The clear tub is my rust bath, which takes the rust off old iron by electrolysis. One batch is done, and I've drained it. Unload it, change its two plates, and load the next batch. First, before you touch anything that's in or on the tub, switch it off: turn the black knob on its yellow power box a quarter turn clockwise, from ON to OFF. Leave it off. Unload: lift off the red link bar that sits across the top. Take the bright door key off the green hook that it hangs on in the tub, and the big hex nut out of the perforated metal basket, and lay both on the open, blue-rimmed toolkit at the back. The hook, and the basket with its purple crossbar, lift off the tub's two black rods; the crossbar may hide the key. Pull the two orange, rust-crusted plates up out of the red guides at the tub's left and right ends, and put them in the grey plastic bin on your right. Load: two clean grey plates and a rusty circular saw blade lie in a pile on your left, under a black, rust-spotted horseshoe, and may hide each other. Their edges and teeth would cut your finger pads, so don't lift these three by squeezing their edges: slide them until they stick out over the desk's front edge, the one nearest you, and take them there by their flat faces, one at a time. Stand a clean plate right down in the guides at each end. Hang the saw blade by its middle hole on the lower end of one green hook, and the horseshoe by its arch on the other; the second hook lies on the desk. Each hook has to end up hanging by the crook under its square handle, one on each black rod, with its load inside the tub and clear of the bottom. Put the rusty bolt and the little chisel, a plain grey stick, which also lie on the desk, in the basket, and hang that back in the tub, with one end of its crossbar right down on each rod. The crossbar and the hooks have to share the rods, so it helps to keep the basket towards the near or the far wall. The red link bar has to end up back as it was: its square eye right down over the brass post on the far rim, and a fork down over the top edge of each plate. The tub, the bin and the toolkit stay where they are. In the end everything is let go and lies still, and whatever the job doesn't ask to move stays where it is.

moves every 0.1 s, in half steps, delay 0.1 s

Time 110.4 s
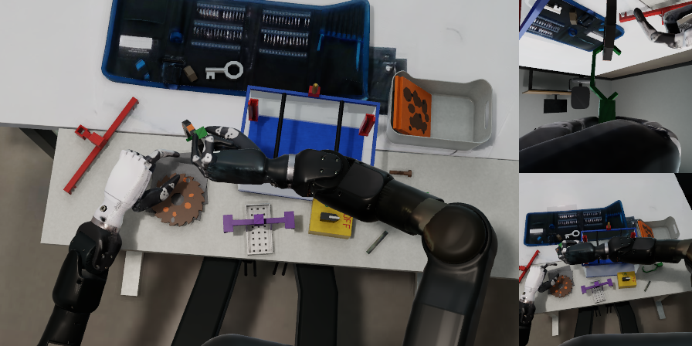C576 R477758329448538577416497445015e569726280 L459796325582543538499434576037e407803233

R557512490512524530490e567616466 L488514523507522533506
R568516492507526533490 L491514524509522533506e439440562
R578516494500528531490 L493510524510522531507e441434563
R584514493498526529490 L488510523511520533506
R564510495498518521490e541582449 L493502518509514523500
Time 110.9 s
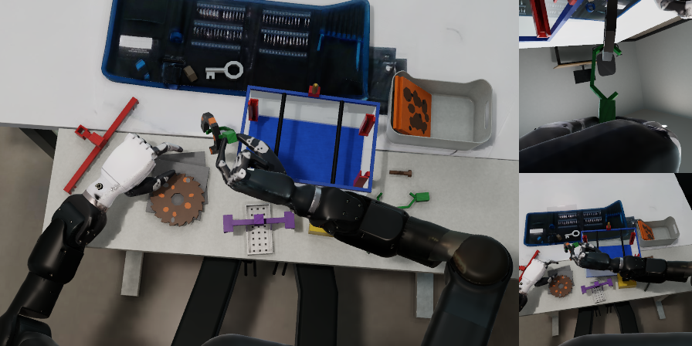C576 R490758327458516589410481461015e582749272 L458801330574562525531435569042e395792245

R565508497493518514490 L497502517508514519505
R571500498490520510490 L499510516509516525505e475448546
R561492498495514507490e536534458 L497504517510512520500e472446543
R563488499493514504490e538528455 L495502517511514522505
R571492500482516504490 L496506519512516526505
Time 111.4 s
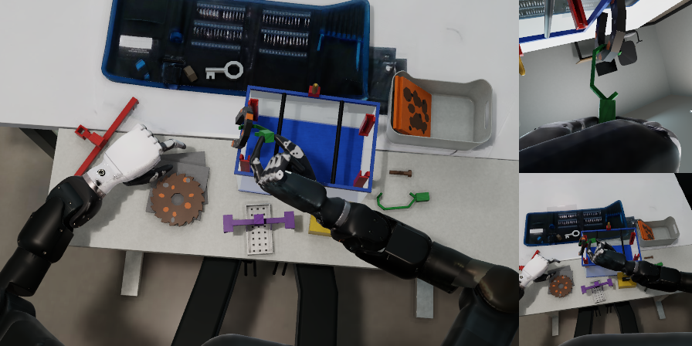C576 R504756326470515594408470475015e592759262 L458804332565573521551438560045e390782255

R561492500486512501490 L497502517510512520505
R562480504486512493490e541488469 L497498517512512520505
R568476504480514490490e545474470 L501506516513514524505e494450542
R560472502485512495490 L501504514510512520500
R560474504481512486490 L500498518513514524500
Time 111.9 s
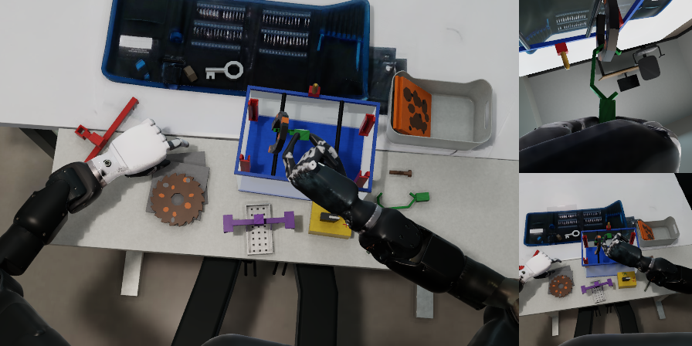C576 R519753326480531593405469490015e601756255 L458807335552583520568445549048e388772264

R565464507473512479490 L502504520516516529500
R546460507489508486490 L505500513512510518500
R542456508492508483490 L507498513511510516500
R544470505477510478490 L502508512515514525500e504458532
R549460508476510472490 L505508513519514531500e505450536
